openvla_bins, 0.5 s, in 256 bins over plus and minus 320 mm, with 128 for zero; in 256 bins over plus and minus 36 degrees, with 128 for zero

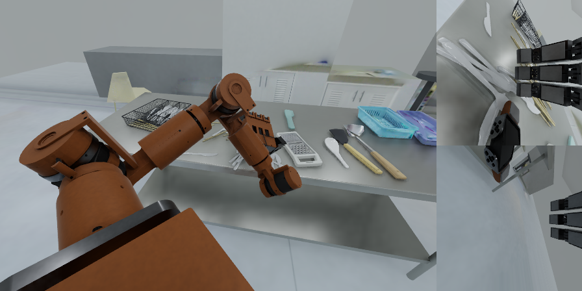R 641 676 326, 38 41 83, -71 -44 55, 114, tips -129 -30 147, -227 -163 111, -204 -195 108, -176 -221 95. L 155 4 866, -24 67 70, -72 -61 34, 25, tips -133 67 122, -124 96 122, -98 120 121, -74 144 110. Base. Head 53 35. Camera 513, 0 -82 -57

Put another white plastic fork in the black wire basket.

128 128 128 128 128 128 255 128 128 128 128 128 128 128 128 128 128 128 128 138 125 134 128 128 128 52 128 128 128 128 128 128 128 128 128 128 128 128 128 128 128 128 128
